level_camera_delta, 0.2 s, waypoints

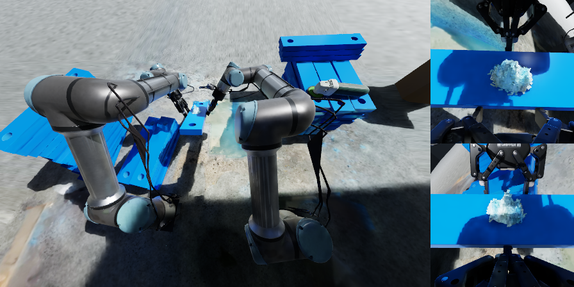R -84 711 543, -54 70 -46, 0 55 83, 0. L -218 716 541, 45 74 -50, 1 -56 -83, 88. Camera 940, -5 91 41, 100 5 0

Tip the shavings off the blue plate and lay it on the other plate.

R496497504495500501501 L502497506495499499500
